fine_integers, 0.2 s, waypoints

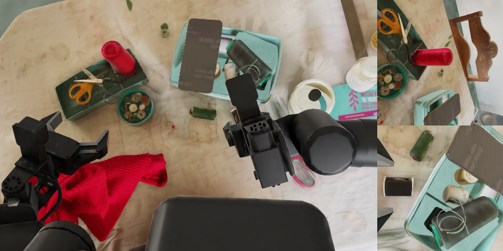R 276 -6 63, 39 17 -91, 38 -92 -1, 55. L 253 321 126, 77 -24 -59, -29 -96 2, 107. Camera 138 -2 864, 15 14 -98, 8 -99 -13
27593,-620,6320,-29257,-5784,-6479,5496,25260,32109,12648,26475,-3739,13444,10660

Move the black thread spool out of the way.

28095,-249,4603,-29239,-5813,-6437,5479,25260,32109,12648,26475,-3740,13444,10660
